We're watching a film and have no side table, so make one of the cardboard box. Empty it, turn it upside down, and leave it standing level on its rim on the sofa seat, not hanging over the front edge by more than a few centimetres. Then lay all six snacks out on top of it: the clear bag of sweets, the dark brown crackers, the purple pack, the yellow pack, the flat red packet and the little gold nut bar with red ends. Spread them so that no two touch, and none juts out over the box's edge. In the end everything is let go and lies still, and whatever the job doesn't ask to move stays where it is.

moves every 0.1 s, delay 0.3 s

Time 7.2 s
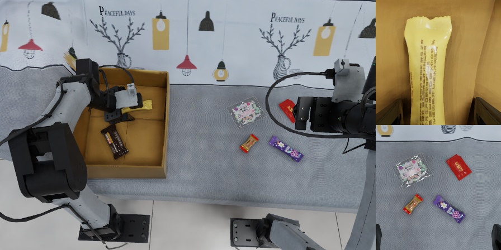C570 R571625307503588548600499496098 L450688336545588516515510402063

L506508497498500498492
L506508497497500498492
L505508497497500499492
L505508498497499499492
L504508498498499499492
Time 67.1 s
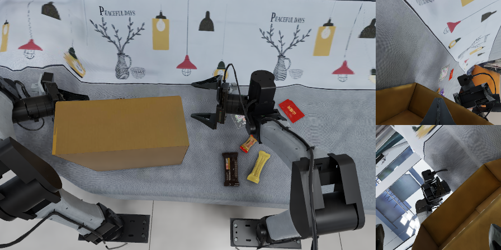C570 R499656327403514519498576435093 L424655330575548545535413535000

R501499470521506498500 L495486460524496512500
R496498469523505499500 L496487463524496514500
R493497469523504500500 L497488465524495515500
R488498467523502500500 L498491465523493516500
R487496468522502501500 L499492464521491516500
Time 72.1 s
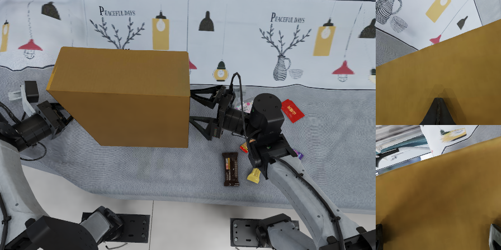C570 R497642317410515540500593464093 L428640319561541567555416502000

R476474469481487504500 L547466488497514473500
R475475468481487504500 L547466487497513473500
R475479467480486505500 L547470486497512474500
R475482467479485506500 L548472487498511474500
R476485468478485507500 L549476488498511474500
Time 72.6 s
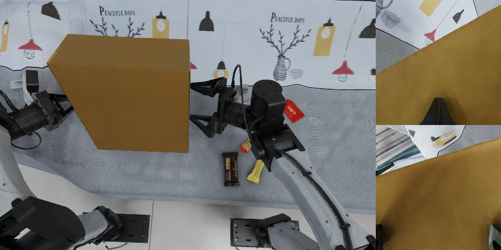C570 R498639319412525540500584446093 L429637322567542561552415501000

R476487470478484507500 L551479488498511474500
R477490471477484508500 L552483489499511474500
R476490470477483510500 L552487489499510474500
R476489469477482512500 L552489488500510475500
R476486468477481514500 L551488487502511477500
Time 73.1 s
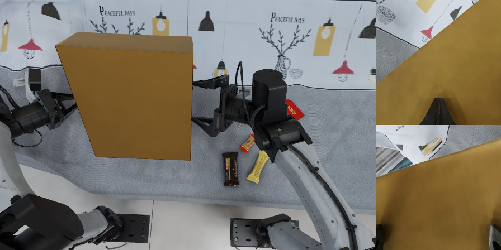C570 R500639319415537537499570428093 L431638323570541559550413502000

R475484469477481516500 L551488486503512479500
R475483469478481518500 L551490485503512479500
R475484469477482519500 L551494484503513480500
R476484471477483519500 L550497483502513481500
R476484473477483520500 L550500482502514481500
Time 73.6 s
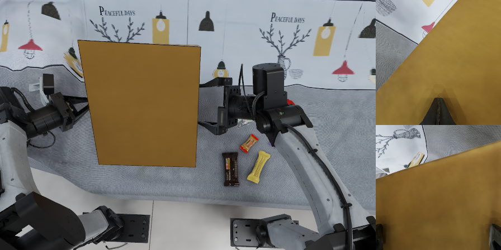C570 R504647319417547528498548412093 L435645324571539558545411504000

R476484475478484521500 L550503481501514482500
R477486477478486520500 L549506481501514482500
R477486479478488520500 L549508481500514483500
R477486481477489518500 L547510480499514484500
R477487483477490517500 L546511480499514484500
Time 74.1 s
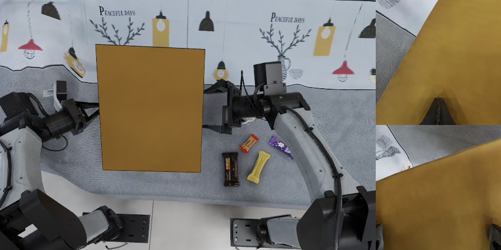C570 R507656319415551515497524403093 L438654324573538557545411503000

R476487484477491516500 L545512479497514484500
R476488483477493515500 L544514479496513484500
R474482482482493516500 L542509479495513483500
R474482483483494515500 L541508479495513483500
R473482484484494514500 L541507479494513483500
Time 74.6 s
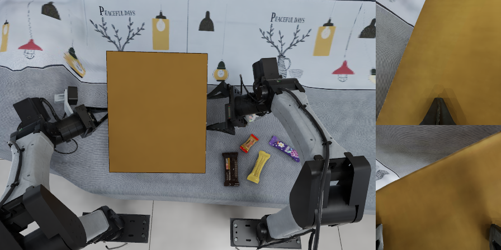C570 R510664319416554501498499400093 L441663324573539556548412499000

R473482484485495514500 L540506478495513483500
R473484483485495513500 L540505478495512484500
R473483484486495512500 L540504478496512484500
R473484485486496511500 L540503478496512484500
R472482485488496512500 L539500478496512483500
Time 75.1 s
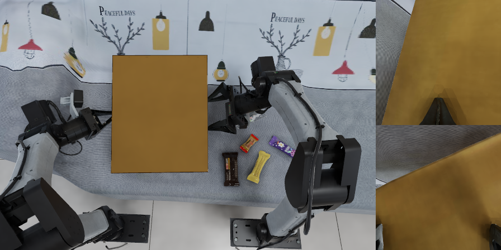C570 R511667320417555495499489401093 L442667324573541555549413500000

R472483484488497512500 L538499479496512483500
R471484485488497512500 L538500479496512483500
R471483485488497512500 L537499479497512483500
R470482485489497513500 L537497479497512483500
R470479485490497513500 L537494480498512483500
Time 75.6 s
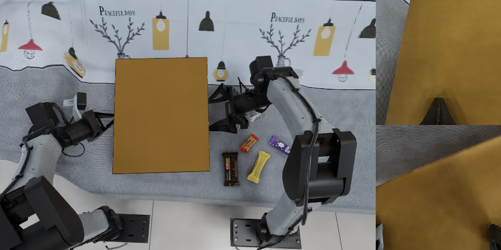C570 R512669320419558491500484401093 L443670323573542554550413501000

R470478485490497514500 L537493480498512483500
R470479485490497514500 L536493480498512483500
R469479485490498514500 L536492480498511483500
R469479484490498514500 L536492480498511482500
R470478484490498514500 L536492480498511482500
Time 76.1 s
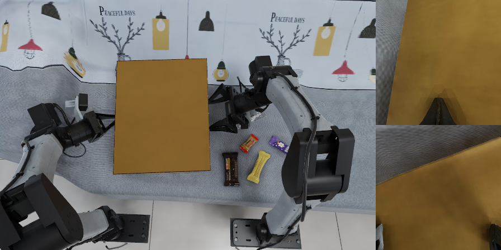C570 R512670320419558490500483401093 L443672323573543553550413501000

R469478484490498514500 L536491481498511482500
R469478484490498514500 L536491481497511482500
R469478484490498514500 L536491481497511482500
R469483484489498513500 L537494480497511482500
R469488484488497513500 L537497478496511483500
R470494484487497511500 L537501478496511483500
R471498484487497510500 L536504478495510484500
R470498483487497510500 L535504478496510484500
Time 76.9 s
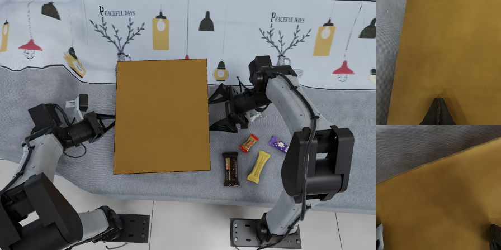C570 R512671320420559490500483401093 L443673323573543553550414501000

R469497483488497510500 L534504479496510485500
R469497483488497511500 L534503480496509485500
R468497483488497511500 L533503480497509486500
R467496484488497511500 L533502481497509486500
R467494485489497511500 L533500483496509485500
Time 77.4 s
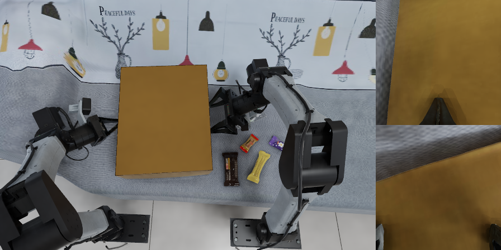C570 R514677320422561486500478402093 L444677321573545552551414503000

R468493486489497511500 L532500485497509486500
R468492487489497510500 L531502486496508487500
R470493487489498509500 L528504486497508488500
R473494486489498508500 L526505487497507489500
R473495486490499508500 L526505486496507489500
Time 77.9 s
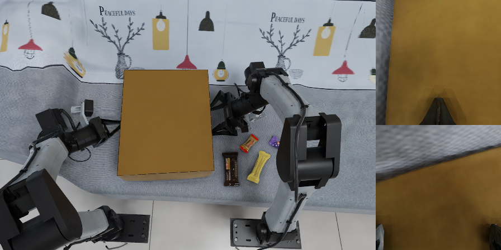C570 R514682320424563482502475403093 L445678321573545552551414503000

R476496486490499507500 L524506487496507491500
R478498486490499505500 L521507488496506492500
R480500486490499504500 L519508489497506493500
R481501486490499504500 L518509490497505494500
R481500485490499504500 L518508490497505494500
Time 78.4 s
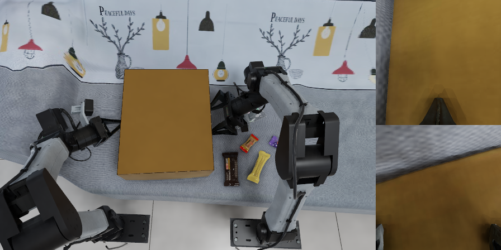C570 R514682320424563481502474403093 L445678321573544553551414502000

R481499485490499504500 L518507489497505494500
R481498485490499504500 L518507489497505494500
R481498485490499504500 L518507489497505494500
R481498485490499504500 L518507489497505494500
R481498485490499504500 L518507489497505494500
R481498485490499504500 L518507489497505494500
R481498485490499504500 L518507489497505494500
R489497493497499503500 L510503495498503497500
R497496500504498502500 L501498500499501501500
R506494500504498502500 L493496500
R514491497501499502500 L484494500
R521478493 L477481501
R527467489495500501500 L474471500
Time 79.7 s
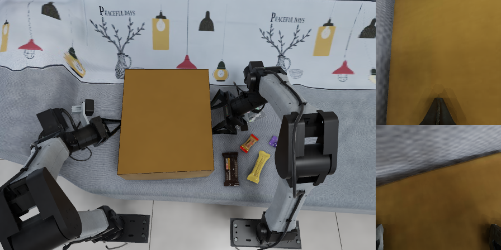C570 R514683321425563483503477403093 L445679321573545552551414503000

R524465481495496495500 L476463496501499508500
R519467473496492489500 L479463491498498514500
R513473467498488484500 L479466485495495519500
R512475466500486481500 L476465483495494523500
R510479465502485480500 L473470482494492525500
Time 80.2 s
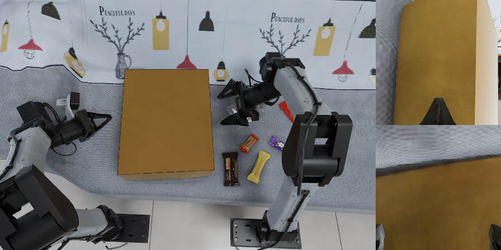C570 R523677327425565490504489401093 L437670323571548552554416505000

R508484464502484479500 L472475481492491525500
R507492464502483478500 L472477480491491526508
R509496465503484478500 L470477481491490526508
R511502467504484478500 L469476482492490526517
R512506468505485478500 L469477482492489526514
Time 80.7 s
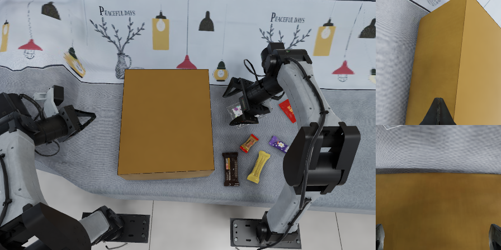C570 R528672325442581489517499401093 L429657318552567553573433513001

R513508472506485477495 L468477483492489527521
R513507476508485477495 L468476484493489527514
R514505477509484477492 L467474486494489528521
R516504477509484477494 L465472486495488528515
R517504477509485476492 L463468485497487528521
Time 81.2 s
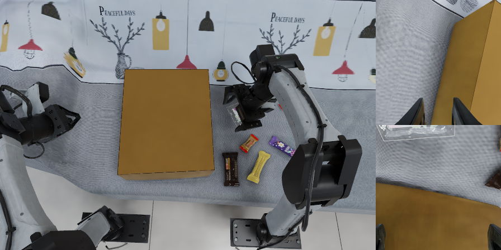C570 R531674320465593491535504406090 L419649312525583550587458526029

R518505477509485476495 L461465483498486528514
R518504477509486477493 L461461482499487524507
R518503479509487478495 L461459482500489520500
R517502483508490481500 L466463484500491516500
R517502483509489480495 L474477488499493512500
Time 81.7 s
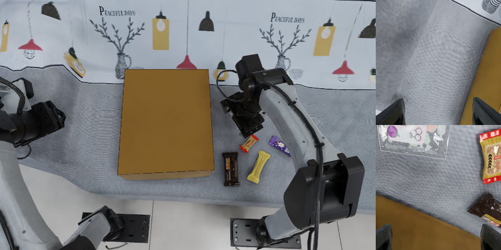C570 R534676316488599501553507415077 L409639308495589545592486538060

R518503482510488478495 L483491493498497508500
R519504479512487476492 L487497497498498506500
R521503481514487476494 L487496499499498506500
R523503482511491480492 L487495500500498506500
R522501486509494485492 L487494500501498506500
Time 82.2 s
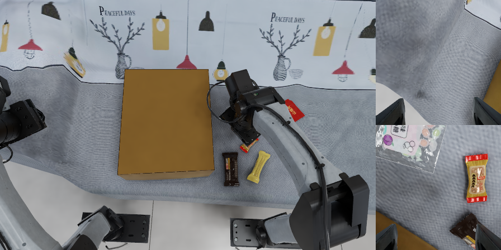C570 R538678311509599514567504426067 L403630303482588544590496544060

R520501487506497488492 L487494501501499506500
R517502486504498490492 L487494501501499506500
R515502485503498491495 L488494501501499506500
R514502484502498492500 L488494501501498506500
R514502484502498492500 L488494501501498506500
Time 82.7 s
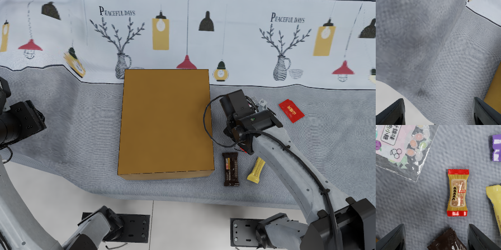C570 R543680308520595525573502432054 L403630303482588543590496544060

R514502484502498492500 L488494501501498506500
R512502486501498492500 L488494501501498506500
R510501487500499493500 L488494501501498506500
R509500489500499494500 L488494501501498506500
R508500488500499494500 L488494501501498506500
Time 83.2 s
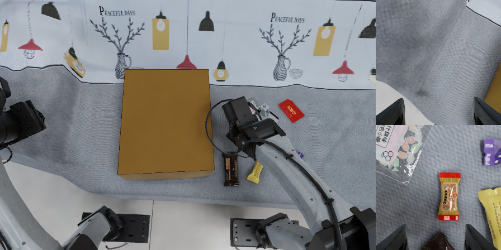C570 R545681306522593528574502433050 L403630303482588543590496544060

R508501488500499494500 L489494502501499505500
R509501488500500494500 L491494503502499505500
R509501487499500494500 L493494504502500504500
R509500487499500494500 L495495504502500503500
R509500487499500494500 L495495504503500503500
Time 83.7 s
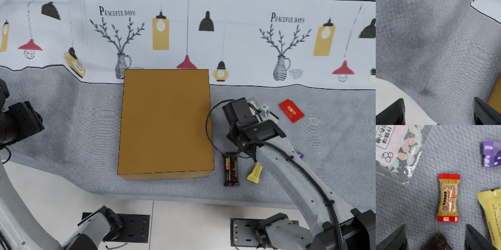C570 R545681306522593529575503434050 L401630302480588542589499545060

R509500487499500494500 L496495505503500502500
R509500487499500494500 L496495505503500502500
R509500487499500494500 L496495505503500502500
R508501488499500495500 L496495505503500502500
R506501491499500496500 L496495505503500502500
R504502494498500497500 L496495505503500502500
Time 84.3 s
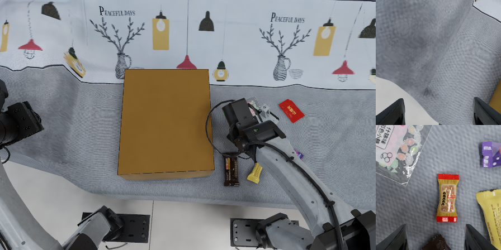C570 R546681305523593530575502434050 L401630302479588541589500546060

R503501495 L496495504503500502500
R502502495 L497496504
R502502495 L498497502
R502502495 L499498502
R502502495 L500498501
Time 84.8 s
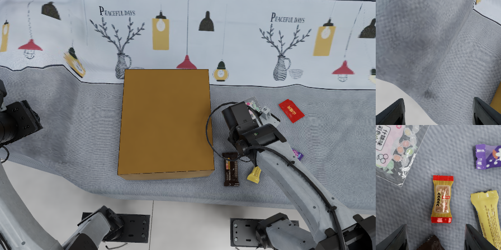C570 R547680304526592531575501434050 L400629303478588543589500546060

R502502495 L500499502
R502502495
R502502495
R502502496
R502502497
R501501498
R501501498
hold
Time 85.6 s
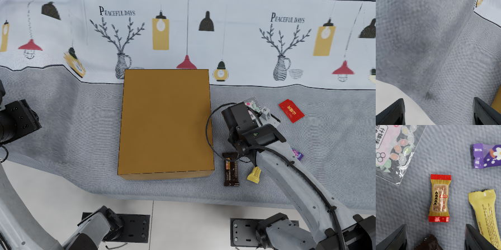C570 R547680304527592530575499434050 L400629303477587543589500546060

R501509499500502500500
R502523500501504500500
R503529500502505500500
R500522505503504501500
R497509510505503502500
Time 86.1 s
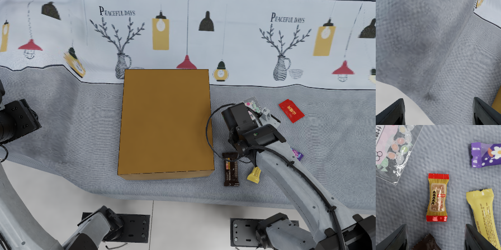C570 R548682302528592528575498434050 L400629303477587544589501546060

R495502513506502502500
R496501510505502501500
R497502508503502501500
R497502507503502501500
R498502507503501501500
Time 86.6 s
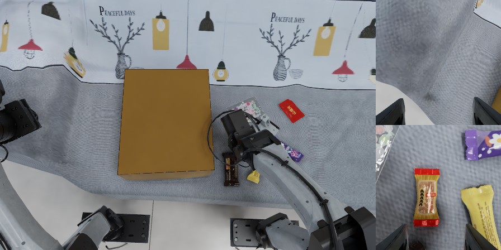C570 R549687301529592527573496432050 L400629303477587544589501546060

R498503507502501501500
R498503507
R498503507
R498503507
R497503507
R498503507
R498502506
R498501506
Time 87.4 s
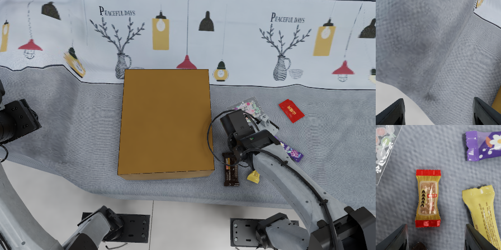C570 R549687301530591527573497432050 L400629303477587544589501546060

R498501505
R498501505
R498501505
R498501505
R498501505
R499500504
R499500503
R499499502
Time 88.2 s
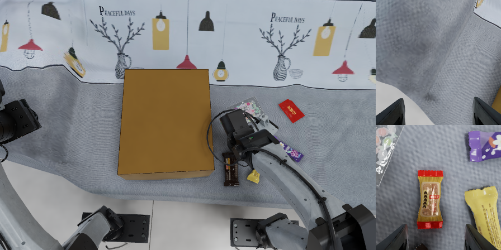C570 R548688302530591528573497432050 L400629303477587544589501546060

R500500502
hold
R501508503501500501508
R502517504501500501508
R502516503
R503516504
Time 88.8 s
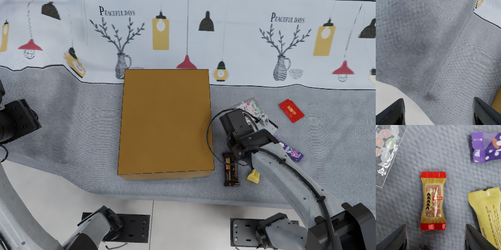C570 R548688302529591529573498432052 L400629303477587544589501546060

R503513507
R504511505
R505512504
R505511504
R504509504
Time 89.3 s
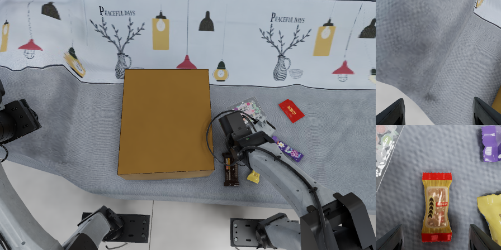C570 R548694304529591529573499431058 L400629303477587544589501546060

R504509502
R503509502
R504509501
R503510500
R503510500
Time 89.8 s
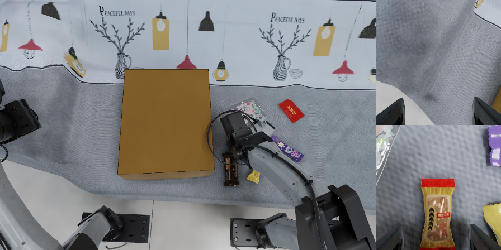C570 R549697305529591530573500431058 L400629303477587544589501546060

R502509500
R502508499
R502508498
R502508497498500501495
R502508497497500501495
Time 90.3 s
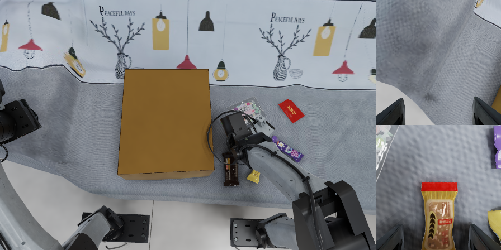C570 R549698306529590531573500431058 L400629303477587544589501546060

R502508497497500501494
R501508497497500501494
R501508497497500501494
R501508496497500502494
R501508495497500502494
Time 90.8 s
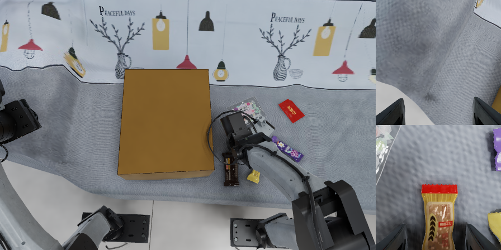C570 R550698306530590532573500431051 L400629303477587544589501546060

R501508495496500502494
R500508495496500502494
R500508494496499502494
R500508494496499502494
R500508494496499502494
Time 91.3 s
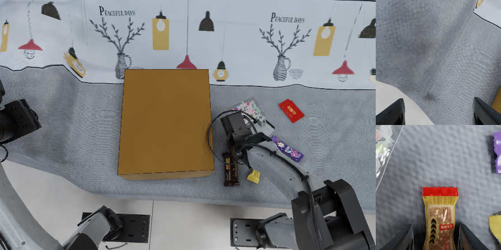C570 R550698307531590532572500431040 L400629303477587544589501546060

R500508494496499503494
R500508493496499503494
R500508493495499503494
R500508493495499503494
R500508493495499503494
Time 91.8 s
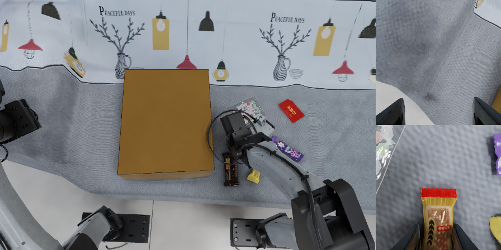C570 R550698307531589533572500431029 L400629303477587544589501546060

R500508493495499503494
R500509493495499503494
R500508493495499503494
R499508493495500503495
R499508493495500503507
